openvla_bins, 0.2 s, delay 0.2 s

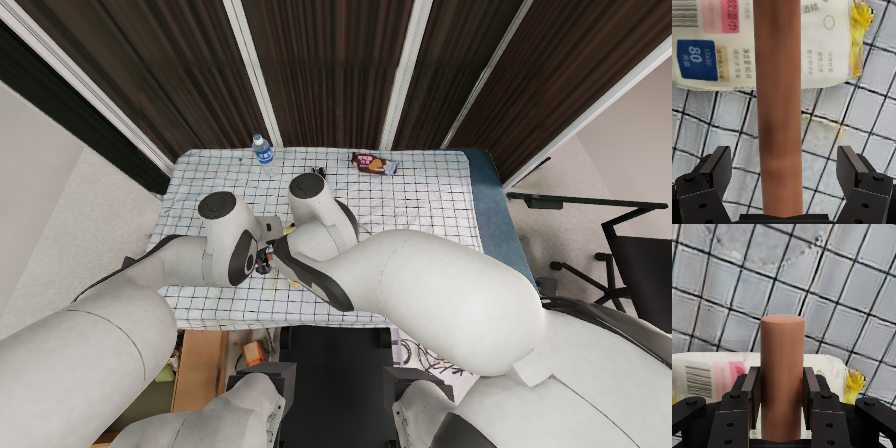R -66 60 768, -3 41 91, 28 88 -39, 25. L -214 100 746, 1 42 91, 27 87 -41, 64. Camera 874, -2 -41 -91

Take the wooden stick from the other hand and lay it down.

128 127 128 129 128 128 0 128 128 128 128 128 128 192
